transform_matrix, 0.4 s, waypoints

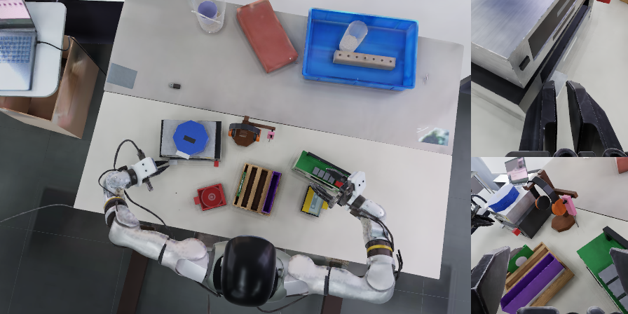R 268 -181 183, 51 81 -30, 65 -59 -49, 77. L 258 278 76, 49 -69 -53, -83 -55 -4, 7. Camera 106 41 1333, 16 2 -99, 14 -99 0
right matrix: 0.570 0.647 0.507 0.268 -0.053 -0.586 0.808 -0.181 0.820 -0.488 -0.300 0.183; gripper: 0.077
left matrix: 0.267 -0.832 0.487 0.258 -0.462 -0.554 -0.692 0.278 0.846 -0.040 -0.532 0.076; gripper: 0.007

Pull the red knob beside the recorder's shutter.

right matrix: 0.570 0.646 0.508 0.268 -0.054 -0.588 0.807 -0.181 0.820 -0.487 -0.300 0.183; gripper: 0.079
left matrix: 0.053 -0.953 0.299 0.241 -0.662 -0.258 -0.703 0.257 0.747 -0.161 -0.645 0.096; gripper: 0.008
